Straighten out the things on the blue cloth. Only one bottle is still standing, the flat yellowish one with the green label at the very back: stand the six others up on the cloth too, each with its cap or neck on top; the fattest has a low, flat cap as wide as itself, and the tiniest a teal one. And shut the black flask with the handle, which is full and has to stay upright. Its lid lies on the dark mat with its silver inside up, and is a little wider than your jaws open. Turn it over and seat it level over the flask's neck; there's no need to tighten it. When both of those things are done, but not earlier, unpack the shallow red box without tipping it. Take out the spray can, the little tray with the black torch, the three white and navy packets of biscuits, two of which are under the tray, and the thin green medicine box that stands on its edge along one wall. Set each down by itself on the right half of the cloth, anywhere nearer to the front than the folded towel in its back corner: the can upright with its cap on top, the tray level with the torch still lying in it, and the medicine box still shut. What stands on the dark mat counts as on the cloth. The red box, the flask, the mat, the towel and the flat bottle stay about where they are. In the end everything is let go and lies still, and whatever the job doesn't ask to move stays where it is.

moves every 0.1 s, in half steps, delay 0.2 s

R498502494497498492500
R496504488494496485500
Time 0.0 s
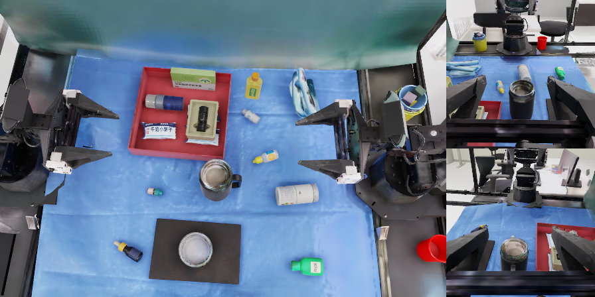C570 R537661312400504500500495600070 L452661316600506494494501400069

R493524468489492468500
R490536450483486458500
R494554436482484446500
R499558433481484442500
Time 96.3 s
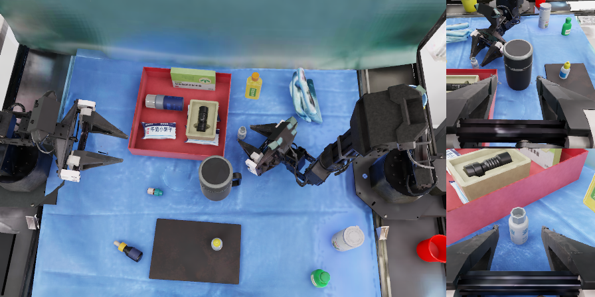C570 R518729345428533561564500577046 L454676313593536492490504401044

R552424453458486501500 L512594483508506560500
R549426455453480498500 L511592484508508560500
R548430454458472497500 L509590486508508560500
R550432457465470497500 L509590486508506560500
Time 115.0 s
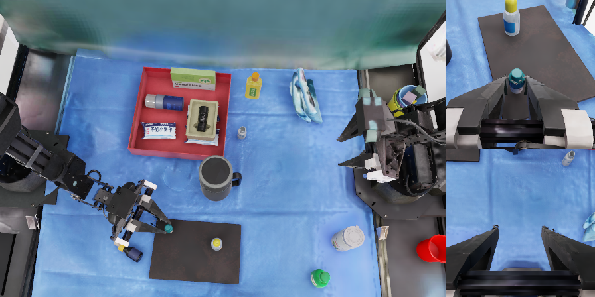C570 R561678313444583502502499600046 L470725283583544467462501407018

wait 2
L500502500
L500506500
L500510500
L500510500
L502510499
L502512499
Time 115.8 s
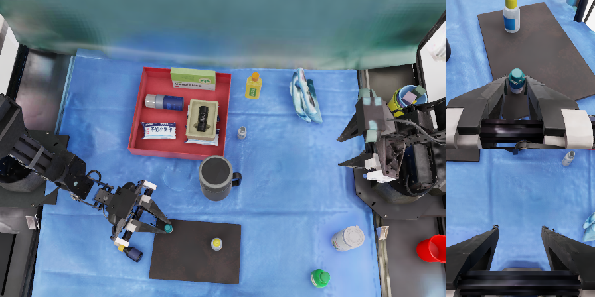C570 R561678313444583502502499600046 L470726283583544467462501407018

L502512499
L500500500
L500500500500500500490
hold
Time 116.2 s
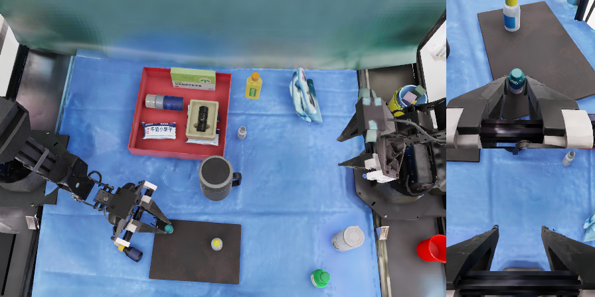C570 R561678313444583502502499600046 L470727283584543466462501407018

hold
hold
L499502498500500500533
L499502498500500500533
L502500499500500500526
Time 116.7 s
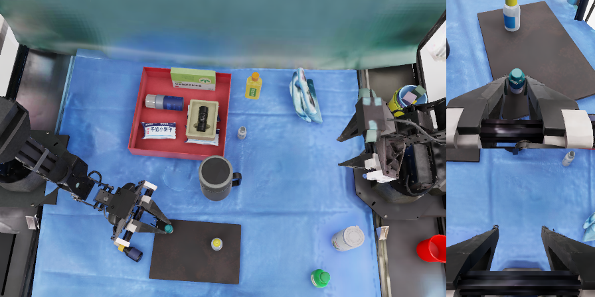C570 R561678313444583502502499600046 L470727283584543467462501407021

L502498499500500500507
hold
hold
hold
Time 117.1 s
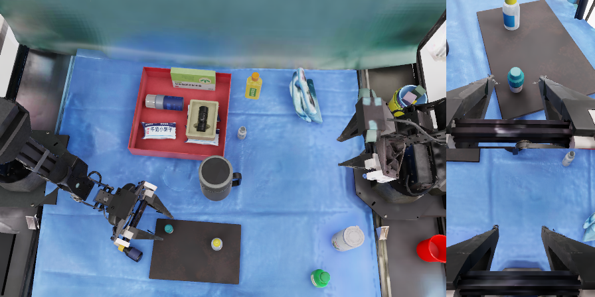C570 R561678313444583502502499600046 L470727283583544467462501407049

L483488508
L466482515
L438464514503502500500
L420452508503504500500
L413454471505510506500
L412466441507514512500
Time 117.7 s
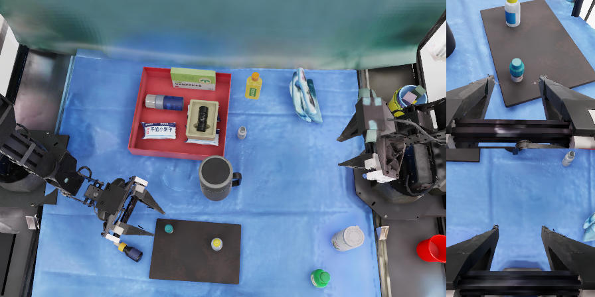C570 R561678313444583502502499600046 L463723285583544467462502407049

L411496432507516522500
L412522444507514530500
L443542465508510527500
L473546475503506518500
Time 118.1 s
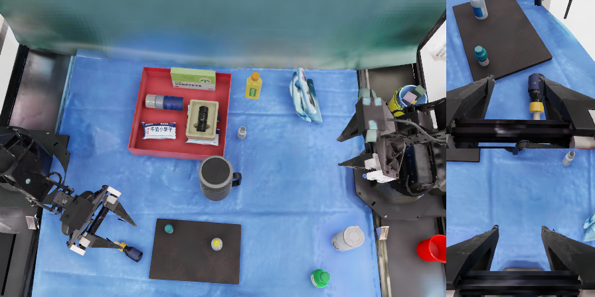C570 R561678313444583502502499600046 L448718275576552462453503412049

L498538487502500509500
L506524488
L507510490
L506502491
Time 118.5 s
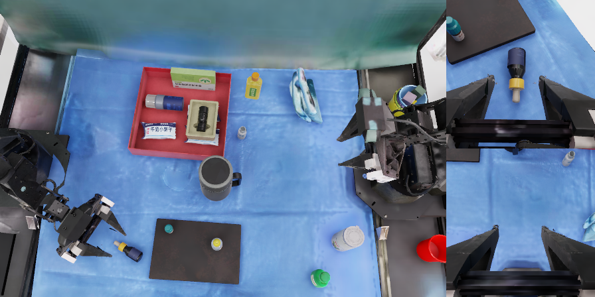C570 R561678313444583502502499600046 L442725272569561461451501413049

L504500492
L505500494
L505500494
L505500494
L504500495
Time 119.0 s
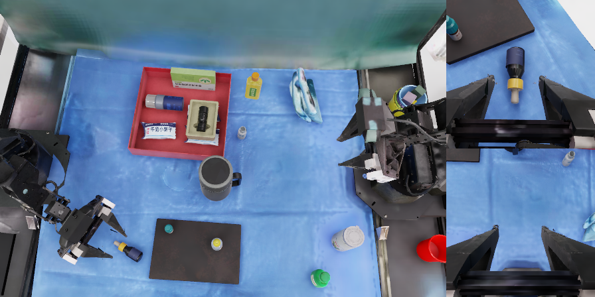C570 R561678313444583502502499600046 L442726272569561461450501413049

hold
hold
hold
hold
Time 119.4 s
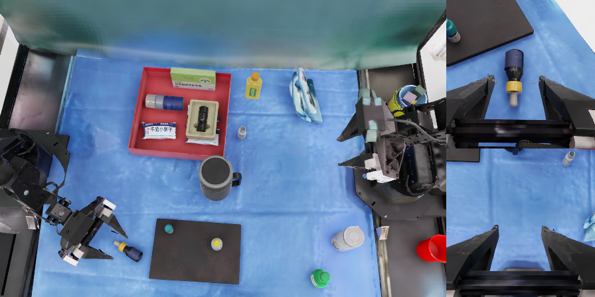C570 R561678313444583502502499600046 L443726271569561461450501413049

L510508500
L516516498
L528522494
L534526492
L533522490
L528518494
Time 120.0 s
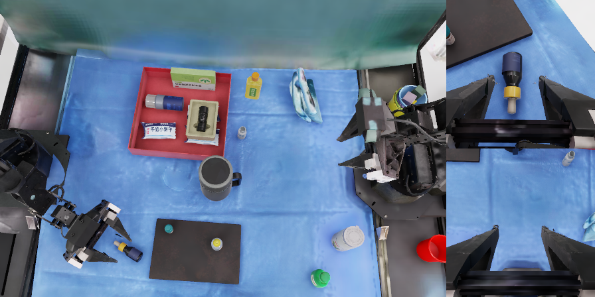C570 R561678313444583502502499600046 L445729269569561460449501414049

L520514497
L516510501
L510504503
L506502505
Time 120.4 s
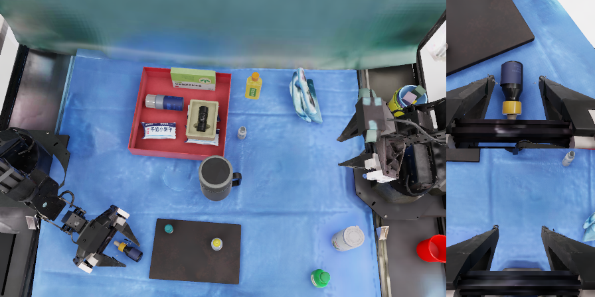C570 R561678313444583502502499600046 L449733267569561460449501414049

L504498505
L505498506
L505498506
L505498506
L504498505
hold
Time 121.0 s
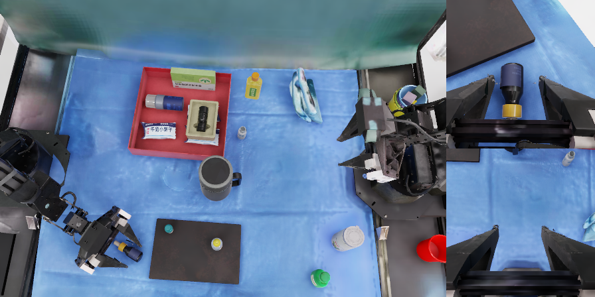C570 R561678313444583502502499600046 L450733267569561460449501414049

hold
hold
L500498500498500501460
L500498500498500501460
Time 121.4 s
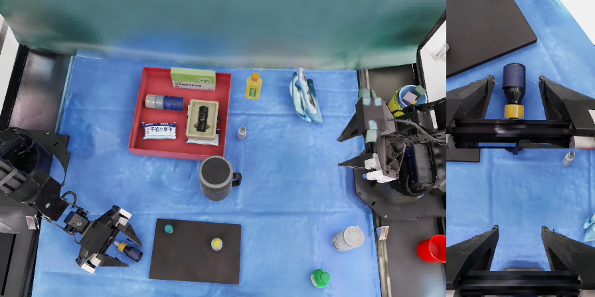C570 R561678313444583502502499600046 L450733268569561461450501413049

L501498502500500500464
L500500500500500500477
L500500500500500500477
L500500500500500500477
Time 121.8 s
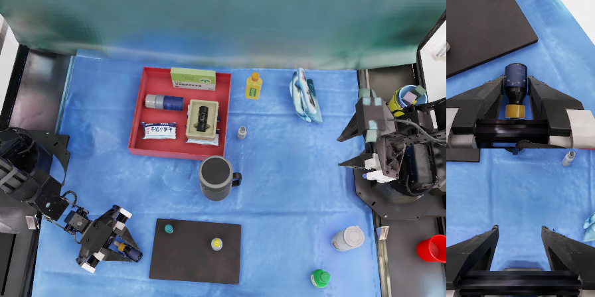C570 R561678313444583502502499600046 L450733268569561461450500413024

L498480501
L498462504500498503490
L498464507490486517490
L494474509481472532490
L498486507475464539490
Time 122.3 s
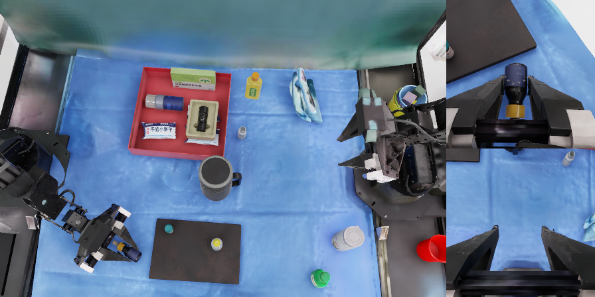C570 R561678313444583502502499600046 L450729268568561461451498413024

L497494502471460542490
L496498498471460545490
L495500496471460545490
L492498496473462543490
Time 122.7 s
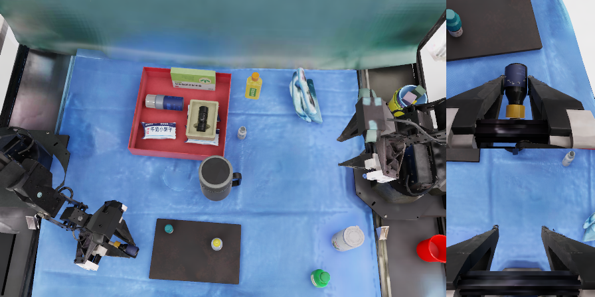C570 R561678313444583502502499600046 L449727269561572465475476406024

L491498494473462543490
L492498493474462545490
L492498493474462545490
L491498492472460546490
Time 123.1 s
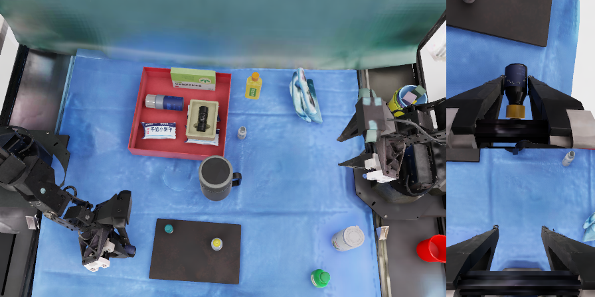C570 R561678313444583502502499600046 L447727269548581466508458410024

L491496492472460546490
L490496490473460548490
L490496490476462548490
L490498490477462550490
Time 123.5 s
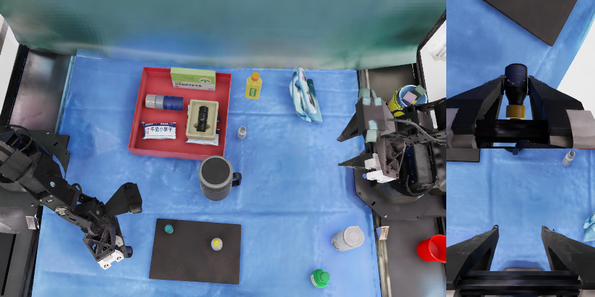C570 R561678313444583502502499600046 L445726269533587463543451424024

L490500490479464551490
L490500490479464551490
L490500490479464551490
L492498489478464554490
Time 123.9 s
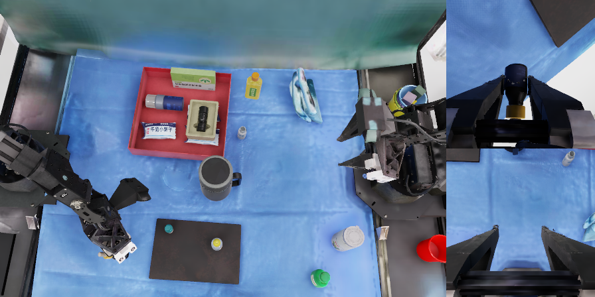C570 R561678313444583502502499600046 L443725267516589457573460445024

L492496489478466554490
L494498489479470549490
L497498490481472545490
L500512490485480534490
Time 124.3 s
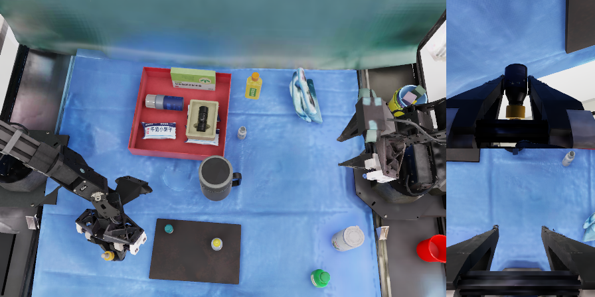C570 R561678313444583502502499600046 L442725266499585448593481468024

L501524492488486527490
L500528493492492516490
L499526496496496508490
L499516496
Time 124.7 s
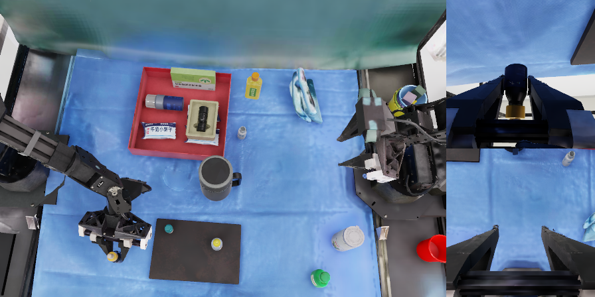C570 R561678313444583502502499600046 L442727265491580441598497481024

L498508497
L495504496
L495504496
L495504496
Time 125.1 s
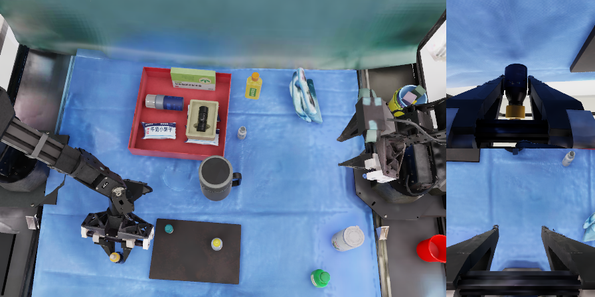C570 R561678313444583502502499600046 L442729265491580440598498482024

L495504496
L495502496
hold
hold
hold
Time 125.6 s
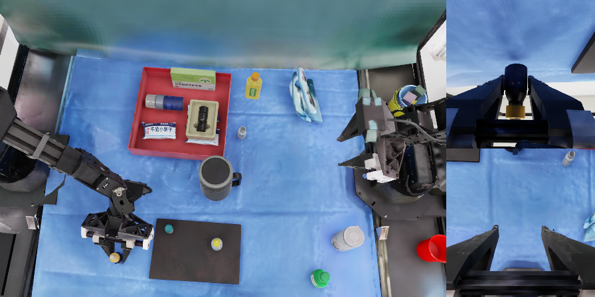C570 R561678313444583502502499600046 L442729265490579440598499482024

hold
L500504500
L500506500
L498508501
L500510500
L500512500
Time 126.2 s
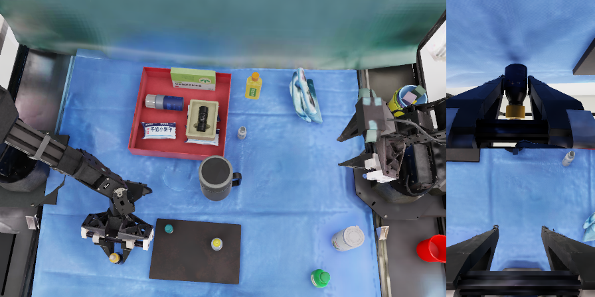C570 R561678313444583502502499600046 L442730265489579440598499482024

L498512501
L498510501
L498510501
L498512501
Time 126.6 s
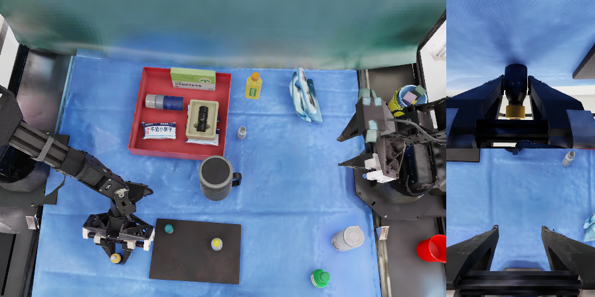C570 R561678313444583502502499600046 L442732265490579440598499482024

L500500500
L500500500500500500490
hold
hold
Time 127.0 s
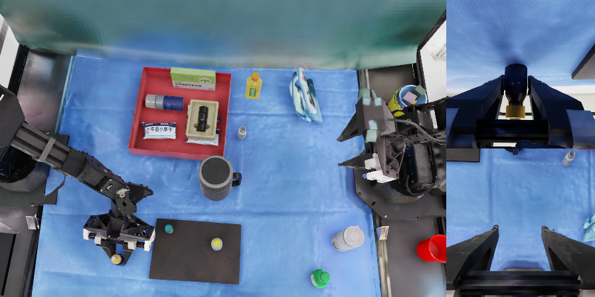C570 R561678313444583502502499600046 L442732264490579439598499482024

L498502501500500500540
L498502501500500500540
L498502501500500500534
L498502501500500500515
